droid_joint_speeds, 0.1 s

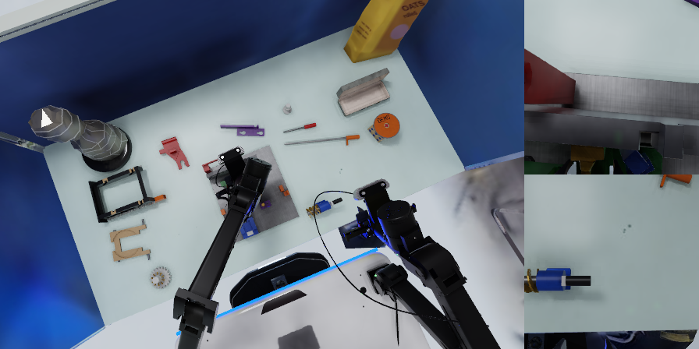R joints 9 55 60 -67 4 8, 221 -282 194, 47 -1 -88, -1 -100 0, 21. L joints -42 137 117 -49 -21 -44, 441 -26 39, 47 3 -88, 8 -100 1, 22. Camera 284 -35 968, 14 -6 -99, -37 -93 0

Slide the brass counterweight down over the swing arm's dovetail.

[0.00, 0.00, 0.00, 0.00, 0.00, 0.00, 0.76, 0.00, -0.01, -0.01, 0.02, 0.01, -0.01, 0.76]
